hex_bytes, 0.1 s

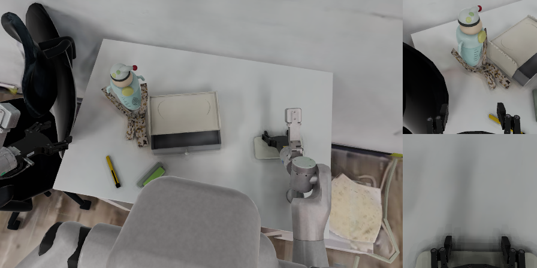R 261 981 355, -3 70 71, 100 0 5, 70. L -387 764 280, 44 60 66, 83 0 -56, 70. Camera 1001, 0 94 34, 100 0 0

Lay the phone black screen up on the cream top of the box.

7557F57557F780280A000800800800800800800000
